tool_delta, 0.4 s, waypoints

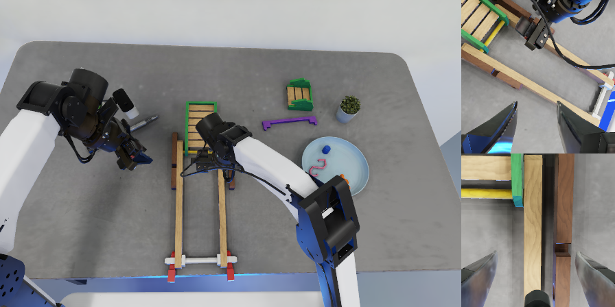R 40 802 397, -1 97 26, 100 0 4, 68. L -139 626 331, 55 83 8, 51 -27 -81, 35. Camera 842, 7 88 48, 100 -8 0

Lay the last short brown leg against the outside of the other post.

R499499514500500500501 L500500500500500500501
